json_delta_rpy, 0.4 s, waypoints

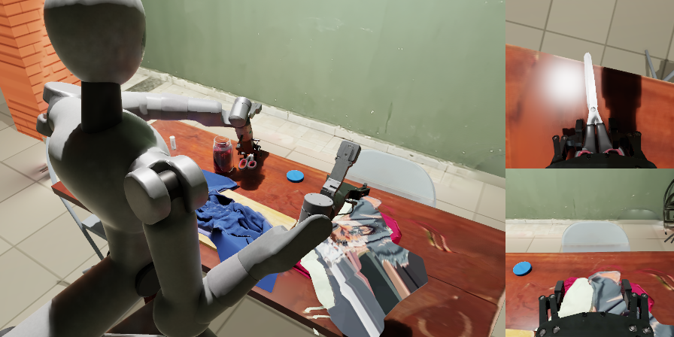R 461 -325 239, 92 26 -30, 27 -96 -1, 70. L 595 176 16, 35 18 -92, 49 -87 2, 31. Camera -295 -740 891, 57 57 -59, 71 -70 0

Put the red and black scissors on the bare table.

{"left": {"position": {"x": 2.0, "y": 0.4, "z": 21.7}, "rotation": {"roll": 0.0, "pitch": 0.1, "yaw": -0.1}, "grip": 0.00}}
